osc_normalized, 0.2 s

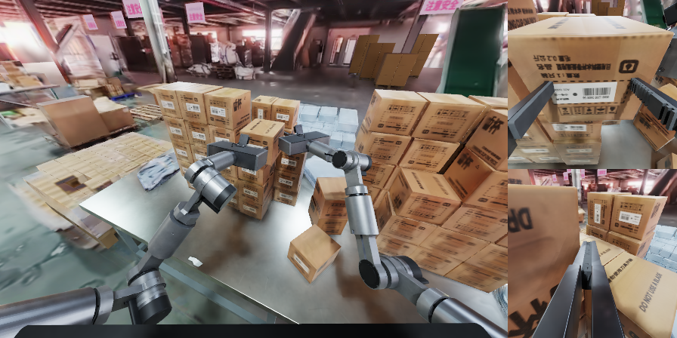R 816 -134 451, 93 33 -17, 34 -94 1, 0. L 695 -7 456, 87 -40 -28, -42 -91 1, 78. Base. Head 0 36. Camera 141 -1 754, 81 0 -58, 0 -100 0

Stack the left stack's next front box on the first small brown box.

[-0.056, -0.044, -0.008, -0.007, 0.011, -0.033, 1.00, -0.041, -0.030, -0.007, -0.007, 0.009, -0.030, -0.65, 0.000, 0.000, 0.000, 0.000, 0.000]
